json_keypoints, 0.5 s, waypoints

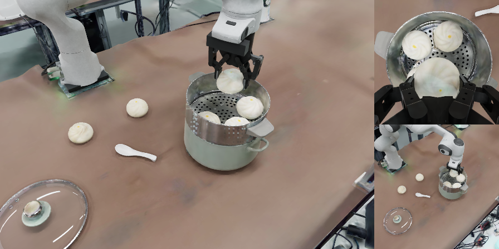R 608 237 265, 1 0 -100, -91 -41 -1, 66. Camera 1017 -219 718, -55 42 -72, 59 80 1
{"arm": {"points": [606.7, 236.7, 385.2, 646.9, 254.4, 265.6, 568.8, 219.4, 264.8]}}

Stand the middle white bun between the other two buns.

{"arm": {"points": [453.5, 105.9, 365.5, 479.1, 108.5, 245.7, 429.9, 102.5, 245.3]}}
